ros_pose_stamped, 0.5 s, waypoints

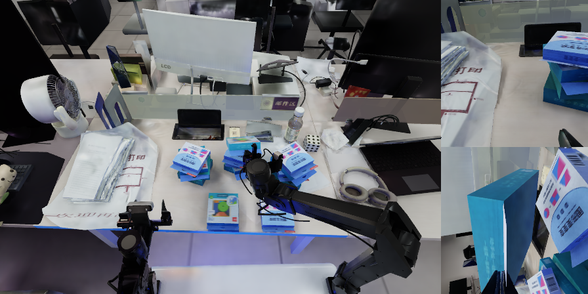R 387 -26 228, 95 16 -27, -27 -1 -96, 2. L 244 313 142, 99 5 -15, 4 -100 -7, 88. Camera -99 62 858, 63 1 -77, -1 -100 -2
right_pose: {position: {x: 0.3869, y: -0.0259, z: 0.2277}, orientation: {x: -0.597, y: 0.527, z: -0.383, w: 0.468}}
right_gripper: {position: 0.0020}
left_pose: {position: {x: 0.2444, y: 0.3127, z: 0.1422}, orientation: {x: -0.759, y: 0.010, z: -0.649, w: 0.040}}
left_gripper: {position: 0.0878}

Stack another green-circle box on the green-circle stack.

right_pose: {position: {x: 0.3168, y: 0.0103, z: 0.2136}, orientation: {x: -0.588, y: 0.550, z: -0.388, w: 0.449}}
right_gripper: {position: 0.0000}
left_pose: {position: {x: 0.2444, y: 0.3127, z: 0.1424}, orientation: {x: -0.759, y: 0.010, z: -0.649, w: 0.040}}
